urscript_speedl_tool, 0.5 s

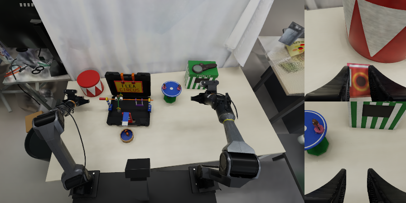R 279 717 493, -1 77 64, 100 0 1, 26. L -488 901 610, -2 64 77, 100 1 2, 24. Camera 950, 0 84 54, 100 0 0

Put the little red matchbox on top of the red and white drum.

speedl(in_tool([0.000, 0.000, 0.000, 0.00, 0.00, 0.00]), a=5) # right
rq_move(187) # right
speedl(in_tool([0.126, 0.009, -0.124, 0.48, -0.01, -0.41]), a=5) # left
rq_move(201) # left
